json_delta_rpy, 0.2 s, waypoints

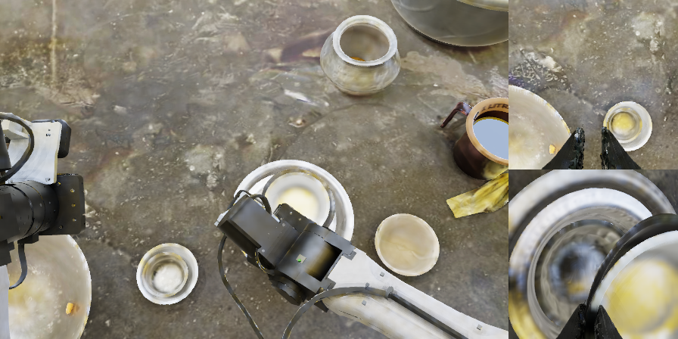R 267 -18 124, 52 -1 -86, 69 -59 42, 8. L 270 265 297, 46 -2 -89, -2 -100 2, 14. Camera 57 34 825, 42 -2 -91, -5 -100 0

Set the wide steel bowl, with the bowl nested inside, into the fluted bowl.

{"right": {"position": {"x": -5.5, "y": 5.6, "z": -1.8}, "rotation": {"roll": 1.5, "pitch": -2.6, "yaw": -1.9}, "grip": 0.00}, "left": {"position": {"x": -0.3, "y": -0.1, "z": 0.0}, "rotation": {"roll": 0.0, "pitch": -0.2, "yaw": 0.1}, "grip": 0.14}}
